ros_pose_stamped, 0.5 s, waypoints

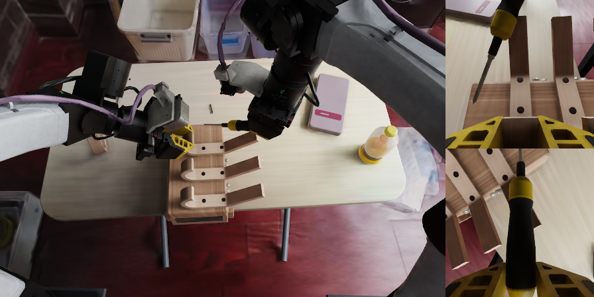R 300 -84 168, -2 17 -99, 90 -42 -9, 21. L 301 59 107, 5 -83 -55, -100 -7 1, 24. Camera 9 -23 635, 46 2 -89, 2 -100 -1
right_pose: {position: {x: 0.3002, y: -0.0840, z: 0.1679}, orientation: {x: -0.842, y: -0.533, z: -0.038, w: 0.076}}
right_gripper: {position: 0.0215}
left_pose: {position: {x: 0.3008, y: 0.0589, z: 0.1074}, orientation: {x: 0.646, y: -0.599, z: 0.344, w: 0.326}}
left_gripper: {position: 0.0242}

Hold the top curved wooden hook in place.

right_pose: {position: {x: 0.2627, y: -0.0875, z: 0.1950}, orientation: {x: -0.863, y: -0.505, z: -0.009, w: 0.013}}
right_gripper: {position: 0.0000}
left_pose: {position: {x: 0.2990, y: 0.0607, z: 0.1045}, orientation: {x: 0.652, y: -0.597, z: 0.338, w: 0.323}}
left_gripper: {position: 0.0157}
